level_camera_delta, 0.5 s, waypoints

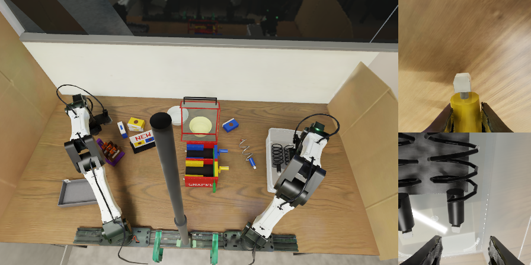R 465 909 414, 14 99 -2, 98 -14 -13, 39. L -519 956 608, -14 98 15, 62 21 -76, 22. Camera 1008, 2 84 54, 100 -2 0

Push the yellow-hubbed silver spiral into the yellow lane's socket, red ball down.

R500500500500500500501 L651345440508524494478
